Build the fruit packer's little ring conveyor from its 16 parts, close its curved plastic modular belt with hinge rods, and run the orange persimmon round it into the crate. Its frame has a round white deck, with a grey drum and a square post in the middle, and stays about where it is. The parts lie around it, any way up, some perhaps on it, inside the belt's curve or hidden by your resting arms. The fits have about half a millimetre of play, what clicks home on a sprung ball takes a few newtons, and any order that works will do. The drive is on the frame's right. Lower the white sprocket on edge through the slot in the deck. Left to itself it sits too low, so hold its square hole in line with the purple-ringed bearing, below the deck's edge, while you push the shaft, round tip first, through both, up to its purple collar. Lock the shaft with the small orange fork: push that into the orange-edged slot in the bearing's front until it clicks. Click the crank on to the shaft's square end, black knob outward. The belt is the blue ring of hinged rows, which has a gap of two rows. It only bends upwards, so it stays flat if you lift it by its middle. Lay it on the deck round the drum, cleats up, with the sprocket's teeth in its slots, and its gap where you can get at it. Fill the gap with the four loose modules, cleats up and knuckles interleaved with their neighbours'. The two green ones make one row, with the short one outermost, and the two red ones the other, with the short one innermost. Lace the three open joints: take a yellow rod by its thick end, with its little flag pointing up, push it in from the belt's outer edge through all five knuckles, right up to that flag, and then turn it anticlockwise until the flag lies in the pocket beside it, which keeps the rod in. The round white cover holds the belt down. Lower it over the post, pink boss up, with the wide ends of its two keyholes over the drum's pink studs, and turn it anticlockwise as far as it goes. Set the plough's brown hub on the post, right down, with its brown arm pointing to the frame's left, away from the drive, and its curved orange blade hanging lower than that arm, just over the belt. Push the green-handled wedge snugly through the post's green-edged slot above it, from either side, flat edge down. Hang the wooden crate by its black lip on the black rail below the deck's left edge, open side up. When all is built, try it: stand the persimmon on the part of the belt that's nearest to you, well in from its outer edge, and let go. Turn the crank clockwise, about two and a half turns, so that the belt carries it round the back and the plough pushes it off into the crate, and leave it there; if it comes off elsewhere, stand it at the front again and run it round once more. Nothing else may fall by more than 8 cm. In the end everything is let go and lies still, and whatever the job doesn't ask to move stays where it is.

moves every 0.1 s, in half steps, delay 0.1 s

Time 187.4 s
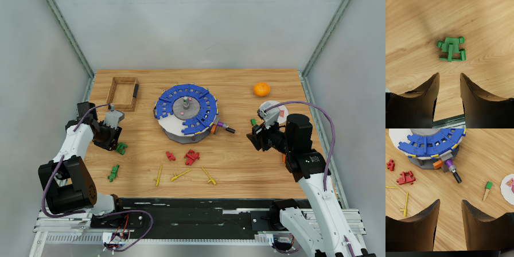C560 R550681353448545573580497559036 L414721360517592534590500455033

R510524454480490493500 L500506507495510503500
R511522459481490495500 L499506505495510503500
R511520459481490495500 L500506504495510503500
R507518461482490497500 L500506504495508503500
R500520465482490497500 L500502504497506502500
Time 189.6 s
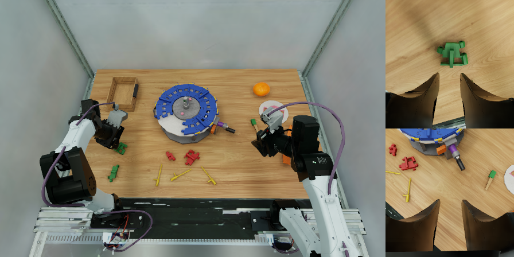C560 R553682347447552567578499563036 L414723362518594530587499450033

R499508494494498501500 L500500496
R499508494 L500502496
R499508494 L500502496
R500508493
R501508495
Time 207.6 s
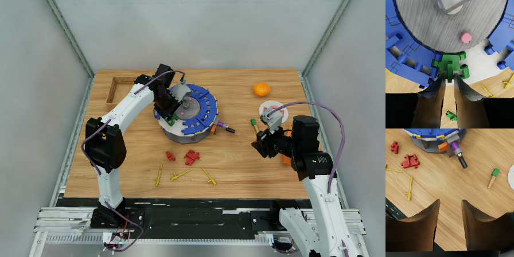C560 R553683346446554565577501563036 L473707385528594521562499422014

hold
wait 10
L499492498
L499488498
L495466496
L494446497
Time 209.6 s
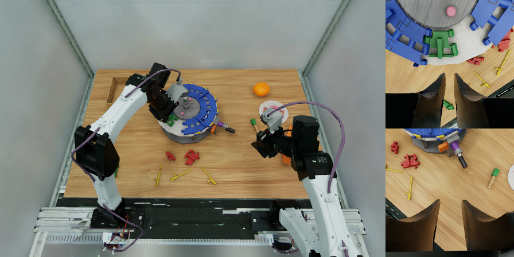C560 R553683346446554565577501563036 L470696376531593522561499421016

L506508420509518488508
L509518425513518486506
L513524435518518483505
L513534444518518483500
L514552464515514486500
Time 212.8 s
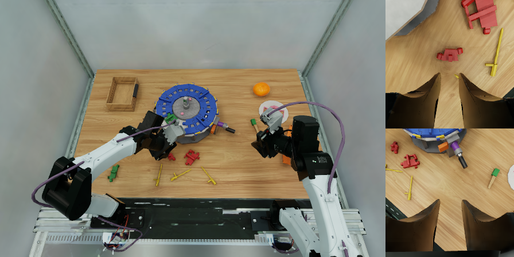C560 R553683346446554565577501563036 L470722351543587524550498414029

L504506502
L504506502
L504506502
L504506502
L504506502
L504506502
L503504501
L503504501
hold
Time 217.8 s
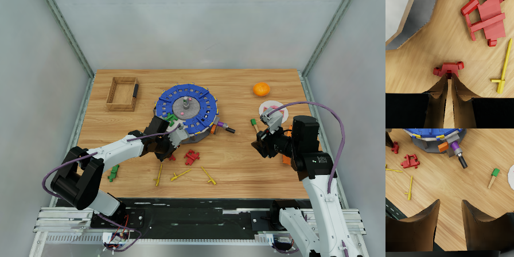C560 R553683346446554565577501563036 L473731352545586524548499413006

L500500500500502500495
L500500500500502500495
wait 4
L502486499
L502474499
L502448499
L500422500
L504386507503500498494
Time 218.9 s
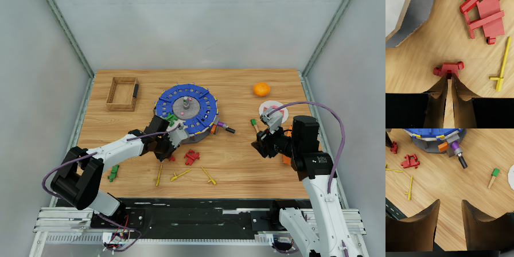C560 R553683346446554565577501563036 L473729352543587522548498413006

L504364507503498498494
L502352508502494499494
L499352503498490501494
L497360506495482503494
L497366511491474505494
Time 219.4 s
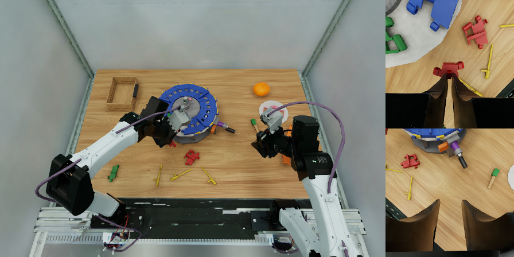C560 R553683346446554565577501563036 L476702358545584529551501414006

L503402526489462504494
L510442536485454506494
L511484542485448506494
L512498549487444505494
L514496556494442501494
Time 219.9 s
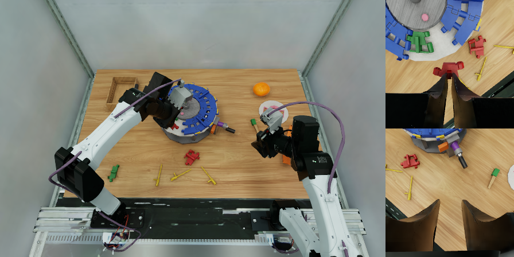C560 R553683346446554565577501563036 L480689368536587535570500429006

L518490563497442499494
L517500562501446497494
L517510553502452499494
L513520541502458499494
L513510534505468497494
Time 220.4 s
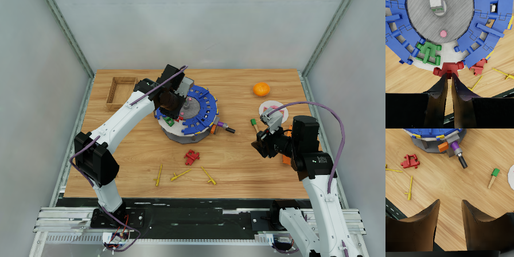C560 R553683346446554565577501563036 L483694378523589540588499452006

L513504530509478495494
L511498526510484494494
L510500522510490494494
L509508516507492496494
L506516510505494497494
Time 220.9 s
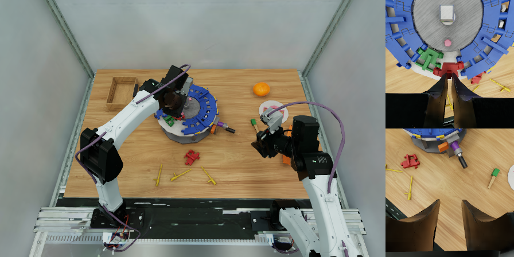C560 R553683346446554565577501563036 L484696382521587544591499460006

L505520509503494498494
L505520509503494498494
L505514509503494498494
L505510509504494500494
L504506507
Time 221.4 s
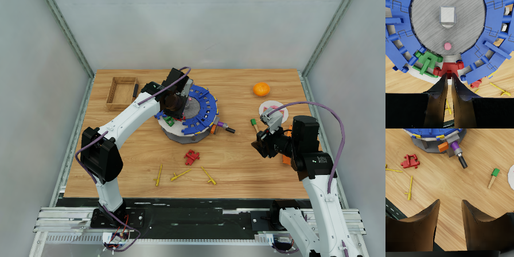C560 R553683346446554565577501563036 L485699383521587545592498461006

L503506505
L502506503
L501506502
L501506502
L501506502
L501504502
L501504502
L503504501
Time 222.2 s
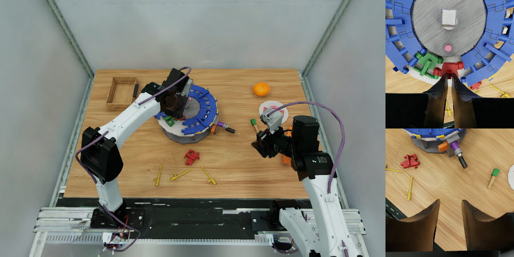C560 R553683346446554565577501563036 L485699383520587546593499462006

L503504501
L503502501
hold
hold
hold
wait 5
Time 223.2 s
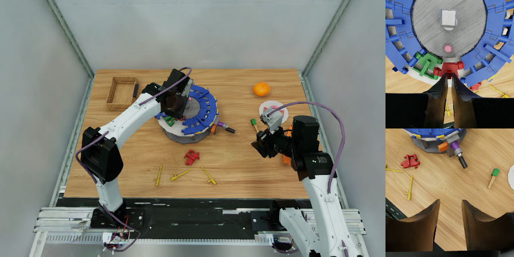C560 R553683346446554565577501563036 L485699383519586547593499463006

hold
L500506500505500497494
L497512499511498496494
L496510498511498496494
L499484503515498494494
L502468503512500493495
L502462503509500492495
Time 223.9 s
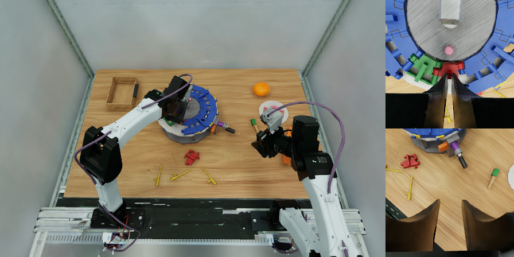C560 R553683346446554565577501563036 L484706383518586548593500464006

L501460502509500492495
L500460500509500492495
L500460500509500492495
L500460500508500493495
L500462500509500495495
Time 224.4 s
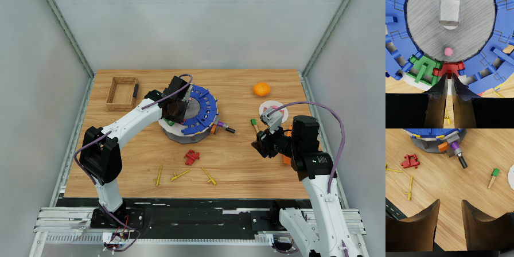C560 R553683346446554565577501563036 L485706383518586548593500464006

L500462500509500495495
L500462500509500495495
L500462500508500493495
L498462501508500493495
L498464501508500493495
L500470500506500494494
L500474500504500495494
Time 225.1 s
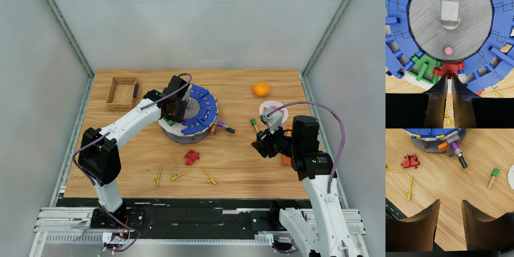C560 R553683346446554565577501563036 L485704383519585549593500464006

L500476500504500495494
L500476500504500495494
L500476500504500495494
L500476500505500497494
L500476500505500497494
L498478501
L498480501
L500482500
L500482500
L498482501
L500482500
L500482500
L500482500
L498482501
L498482501
L500484500
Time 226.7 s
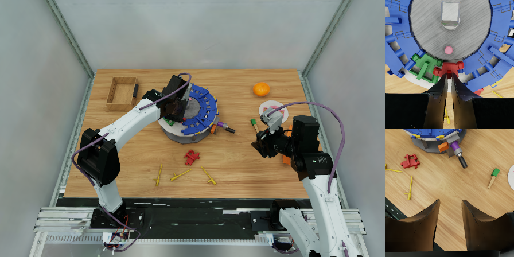C560 R553683346446554565577501563036 L485703383520584550593500464006

L500486500
L501488502
L500490500
L501490502
L501490502
L499490503
L499490503
L500490500
L501490502
L501490502
L498490501
L500490500
L500490500
L499490503
L499490503
L501490502
L501490502
L499490503
L499490503
L499490503
L500490500
L499490503
L500490500
L498490501
L500490500
L501490502
L499490503
L501490502
L501490502
L500490500
L500490500
L499490503
L501490502
L501490502
L501490502
L499490503
L498490501
L501490502
L500490500
L501490502
L501490502
L501492502
L501490502
L501490502
L501490502
L501490502
L500492500
L501492502
L500492500
L501494502
L501494502
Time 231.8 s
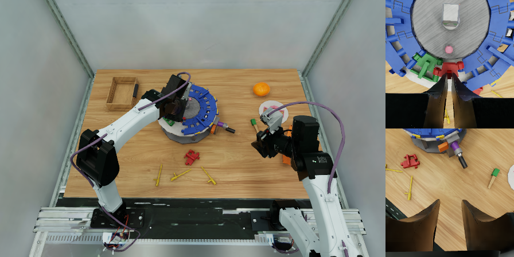C560 R553683346446554565577501563036 L485702383520584551593500464006

L501494502
L501496502
L500498500
L500504500
L500510500
L500516500
L500524500
L499524498
L499524498
L500526500
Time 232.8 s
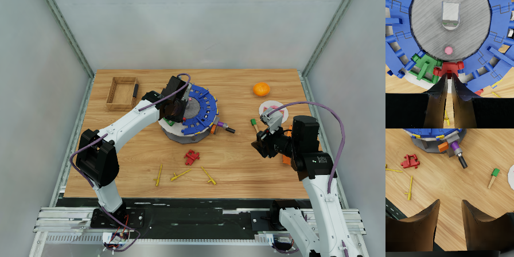C560 R553683346446554565577501563036 L485703383520583552593499464006

L500526500
L499520498
L500516500
L500516500
L500516500
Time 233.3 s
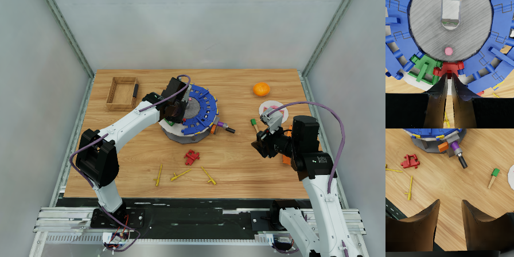C560 R553683346446554565577501563036 L485705383520583552593499464006

L500516500
L500516500
L500516500
L500514500
L499514498
L500508500
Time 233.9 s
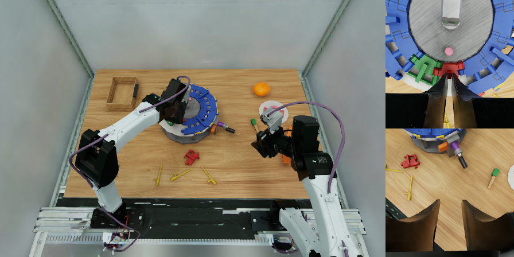C560 R553683346446554565577501563036 L485706383521583552593499464006

L500506500
L500506500
L500506500
L500506500
L500506500
L500506500
L500506500
L500506500
L500506500
L500506500
L500506500
L500506500
L500504500
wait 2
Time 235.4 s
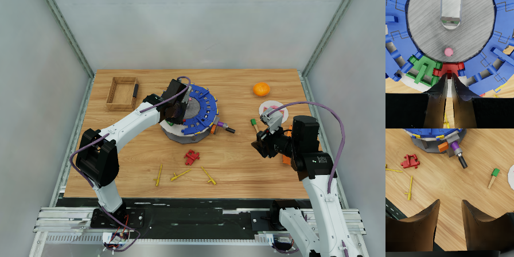C560 R553683346446554565577501563036 L485706383520583552593500464006

hold
L502500499499502498514
L502500499499502498508
L500500500500502500506
hold
hold
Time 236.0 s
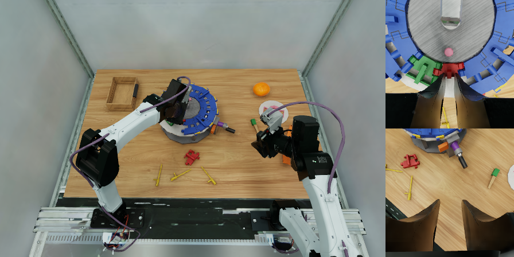C560 R553683346446554565577501563036 L485706383520583552593500464013

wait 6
R506500499500506500500 L500494496
R514500496500514500500 L499488494
R531500493500528500500 L496466486
R548502491500542500500 L492444479
R558508489496550500500 L494436462494486497500
R563514489494556501500 L497432448490474494500
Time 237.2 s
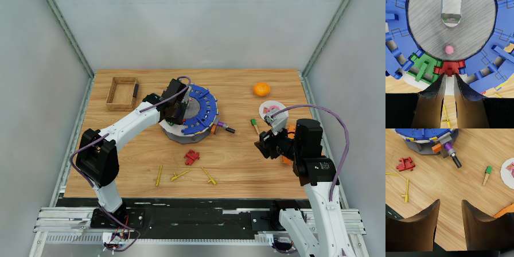C560 R557681345455551574585498553036 L484705382519584550593500464013

R549518492491542501500 L502442436486460492500
R531522493489530502500 L502456432483452491500
R519520496489518502500 L497466432482444490500
R512518497490512503500 L495470436482440490500
R508518498492508502500 L493472437483438491500
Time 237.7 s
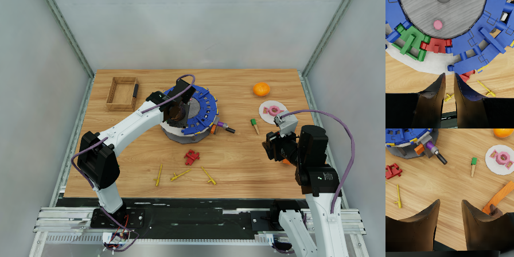C560 R563681344467551580592498539036 L488702371513589543599493484013

R508516498492506502500 L497470439483438491500
R505516497492506502500 L497472439483438491500
R505516497492506502500 L497476439482438492500
R502516496494504501500 L494480439480438493500
R502516496494504501500 L496482438481438495500
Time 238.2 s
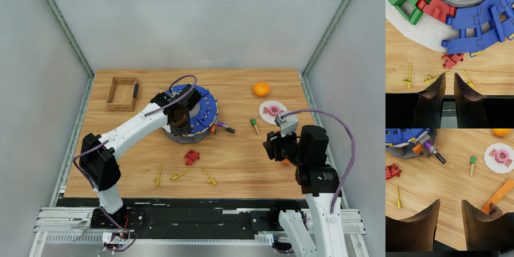C560 R563681344468551580592498538036 L490700361506594534598488516013

R502516496494504501500 L497488439479438496500
R502516496494504501500 L499494438480438498500
R502516496494504501500 L503510445485438502505
R502512496494504501500 L505524453490438506505
R502508499 L507548468500440516507
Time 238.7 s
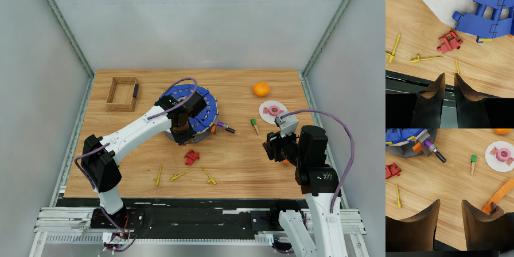C560 R563682344468552579593499538036 L494700352500596526588488546018

L502570483506442526500
L493582495512446532508
L485578502515452533506
L479564508516458532505
L477536509516468523500
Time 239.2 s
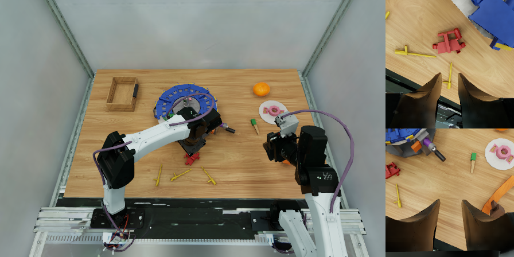C560 R564683344469553579593500537036 L498714350481595527574496567027

L477526509515474521506
L479518508514478520506
L481518507514480520500
L480518505511484519500
L482510506510486517500
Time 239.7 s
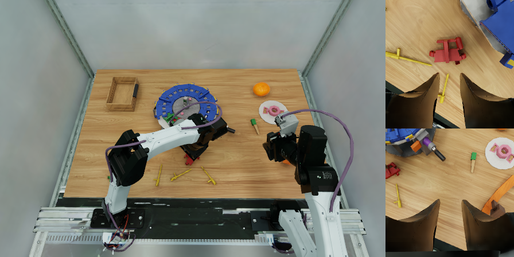C560 R564683344469553579593500536036 L498721351472592529567497574033

L481504507510486517500
L483504507510486517500
L481506504510486517500
L478500501507490517500
L475492501506492515500
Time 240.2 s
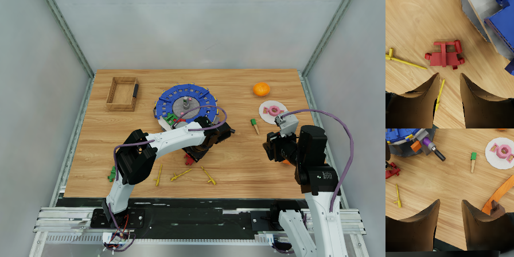C560 R564683344469553579593500536036 L499725352467590530563497578033

L475486501505494513500
L475484501505496513500
L475486501505496513500
L475486501504496511500
L477486500503496512500
L476486498503496512500
L476486498503496512500
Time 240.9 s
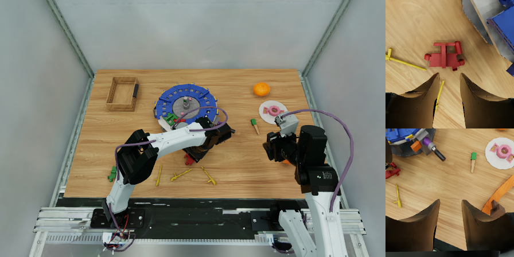C560 R564683344469553579593500536036 L499725352467589530562496578033

L476488498503496512500
L476488498503496512500
L476488498503498512500
L476488498503498512500
L476488498503498512500
L476488498503498512500
L476488498503498512500
L478490499503496512500
L483490498502498508500
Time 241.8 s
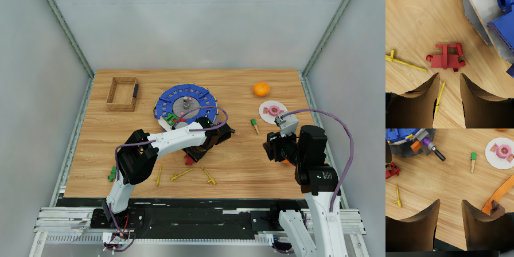C560 R564683344469553579593500536036 L498724352464588531562498579033

L488494500501498506500
L492498498
L492500498
L495500499
hold
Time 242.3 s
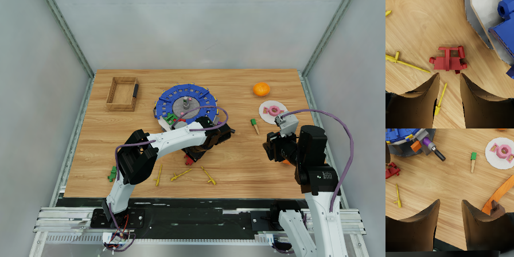C560 R564683344469553579593500536036 L497723352462587531561498579033

L496500498
hold
L493504500
L488508500
L485520502
L481528504
L481532504
L487522505
L489520509
L487520510
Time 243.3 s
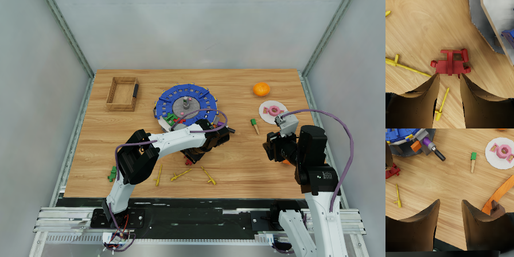C560 R564683344469553579593500536036 L496727352462587531561499579033

L484524509
L485520506
L485520506
L485522506
L484520505
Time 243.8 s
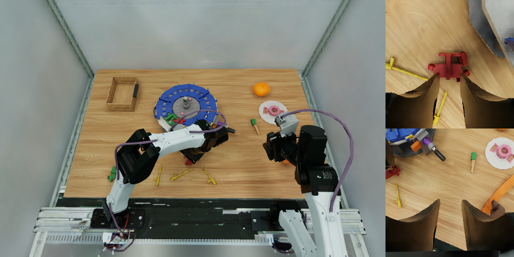C560 R564683344469553579593500536036 L495729353462587531561498580033

L487514505
L488510503
L488510503
L488510503
L487510501
L487510501
L487510501
L487510501
L487510501
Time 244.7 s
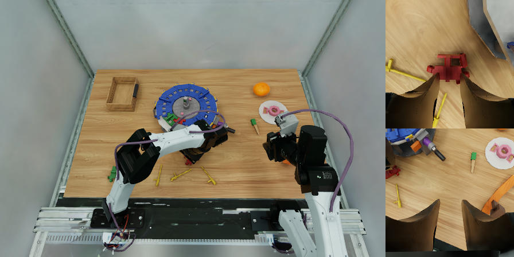C560 R564683344469553579593500536036 L495730353462587531561498579033

L487508501
L492504502
hold
hold
hold
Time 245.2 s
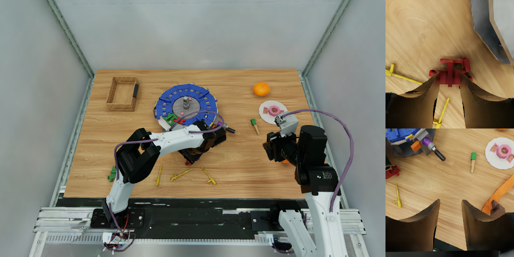C560 R564683344469553579593500536036 L493731353461587531561499579033

hold
L500498500502502499467
L500498500502502499467
L500498500500500500480
L499498498500500500494
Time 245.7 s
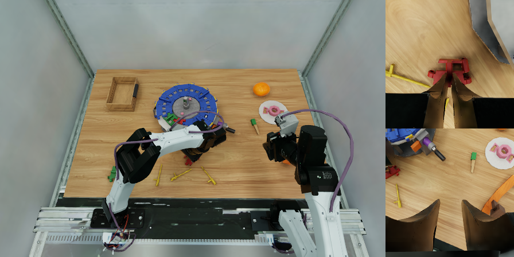C560 R564683344469553579593500536036 L493731353461587531562499579007

L500498500500500500494
L502498499500500500494
L501498497
L499498498
L499498498
hold
L499484498
L500472500
L501444497
L499416498
L496392477497508490494
L487382454494516485494
L474386432491530480494
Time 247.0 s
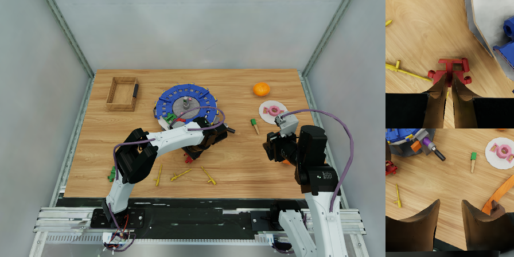C560 R564683344469553579593500536036 L493722353463587532563498577007

L466402418485540479494
L463428429481548483494
L469444451480554486494
L472450484484556488494
L466450506487558489494
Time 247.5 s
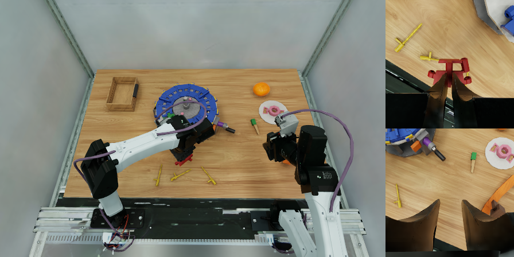C560 R564683344469553579593500536036 L485706343479592533581497559007

L459448524491560489494
L455446531492562486494
L457448525494564482494
L458450520497566479494
L468456512499566475494
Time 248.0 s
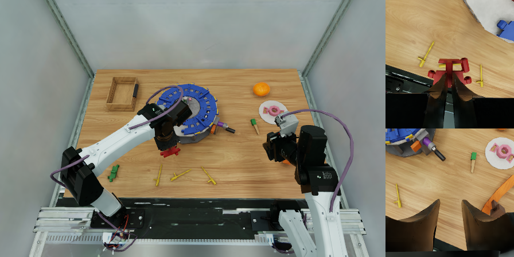C560 R564683344469553579593500536036 L472698349492594533594496534007

L476458507503566470494
L493462509509566467494
L506466510513566467494
L525470527518564471494
L541474543524564474494
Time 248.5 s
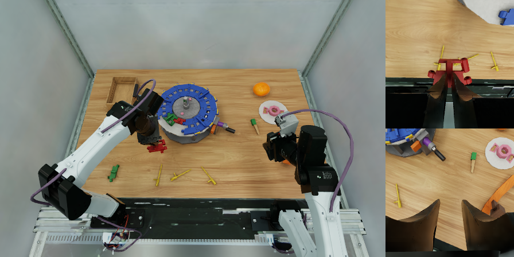C560 R564683344469553579593500536036 L463693350513594533599486503007

L559482565526558485494
L569488582527550491494
L571494590527542498494
L578492598528534500494
L578484593529526502494
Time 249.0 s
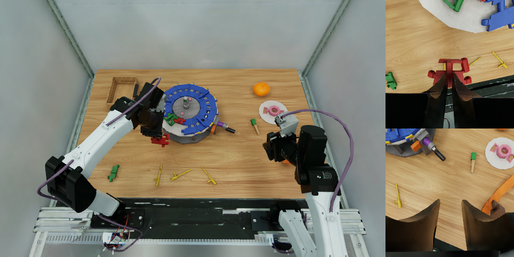C560 R564683344469553579593500536036 L469696360520592535596488476006

L574480587528520500494
L563480577525516499494
L551480563522512499494
L545484553520510495494
L544486544519508493494
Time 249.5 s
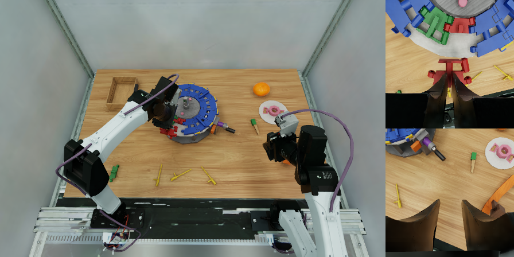C560 R564683344469553579593500536036 L475698370516590540594497467007

L542488540517508493494
L543490538516506491494
L542492536514506492494
L542490536513506490494
L541490534513506490494
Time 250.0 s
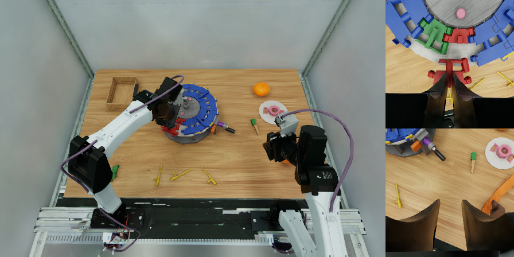C560 R564683344469553579593500536036 L477701373515590542594501466007

L540486532513506490494
L538480529514506487494
L537478524514506487494
L536476523514506487494
L535476521512504488494
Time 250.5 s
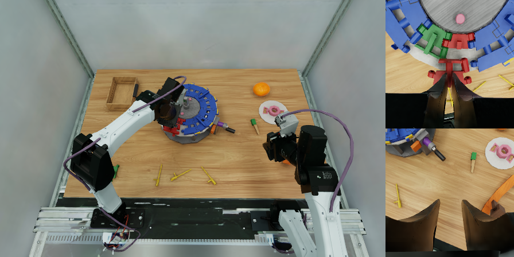C560 R564683344469553579593500536036 L477702374514589543594502465007

L533478520511504487494
L533478520511504487494
L533478520511504487494
L532478519509504488494
L532478519509504488494
